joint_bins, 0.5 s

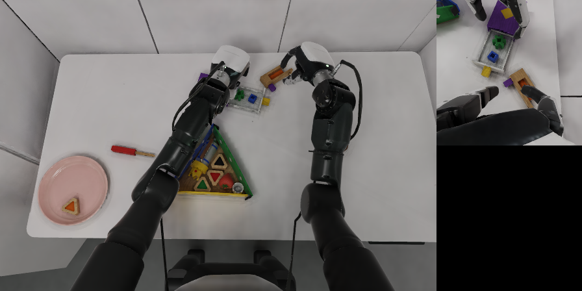R joints -41 -4 -19 23 -69 5 45, 610 -178 97, 6 50 -87, 100 1 7, 34, tips -12 125 171, -9 182 168, -14 119 104, -35 126 109, -55 129 107. L joints -53 -4 -23 38 73 6 -39, 591 -48 79, 0 -5 -100, 88 -48 2, 68, tips 4 105 177, 2 195 172, 10 120 106, 31 124 110, 49 127 105. Camera 150 -7 849, 32 2 -95, -2 -100 -3

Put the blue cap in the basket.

114 115 136 150 126 113 123 106 128 128 128 128 128 128 128 128 128 128 128 128 128 128 128 124 115 119 149 133 127 138 89 127 140 127 127 116 127 128 128 128 128 128 128 128 128 128
